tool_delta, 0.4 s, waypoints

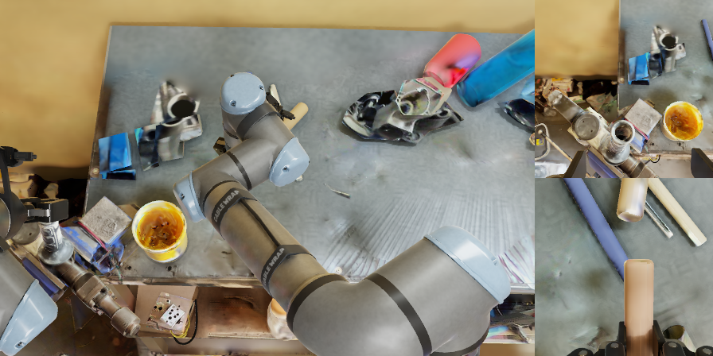R -43 1246 598, 0 100 0, 89 0 -45, 24. L -363 927 392, -1 88 48, 100 1 0, 88. Camera 1349, 0 90 43, 100 0 0

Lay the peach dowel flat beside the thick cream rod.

R369538537500500450476
